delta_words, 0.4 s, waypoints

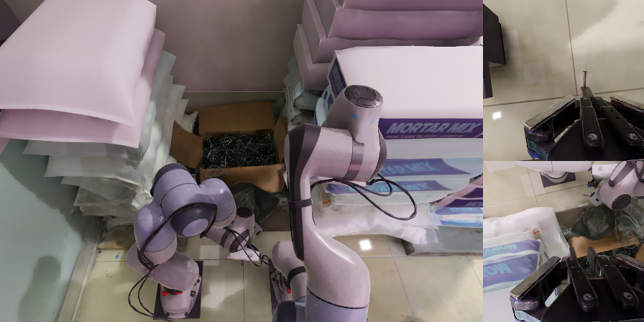R 233 658 384, 1 100 9, -99 0 15, 24. L 25 1278 268, 0 95 -32, -100 3 9, 2. Camera 1379, 1 84 54, 100 -2 0

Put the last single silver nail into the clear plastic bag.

R right 0 open 1 L left 2 up 102 away 100 tipaway 1 cw 1 close 2
